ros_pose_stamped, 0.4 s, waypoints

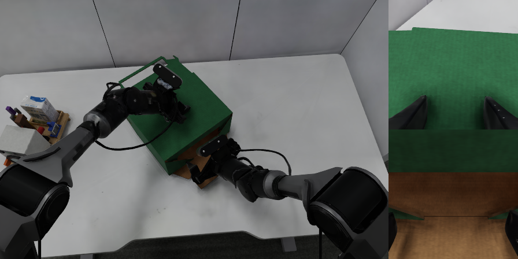R 336 -58 46, 63 45 -63, 58 -81 0, 98. L 454 5 137, 42 -52 -74, -77 -63 0, 50. Camera 12 -15 845, 45 -2 -89, -5 -100 0
right_pose: {position: {x: 0.3359, y: -0.0578, z: 0.0458}, orientation: {x: -0.860, y: -0.277, z: -0.407, w: 0.133}}
right_gripper: {position: 0.0984}
left_pose: {position: {x: 0.4538, y: 0.0045, z: 0.1369}, orientation: {x: 0.844, y: -0.399, z: 0.324, w: 0.155}}
left_gripper: {position: 0.0498}

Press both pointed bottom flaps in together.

right_pose: {position: {x: 0.3626, y: -0.0467, z: 0.0441}, orientation: {x: -0.861, y: -0.267, z: -0.411, w: 0.134}}
right_gripper: {position: 0.0992}
left_pose: {position: {x: 0.4488, y: 0.0075, z: 0.1213}, orientation: {x: 0.848, y: -0.408, z: 0.303, w: 0.151}}
left_gripper: {position: 0.0500}
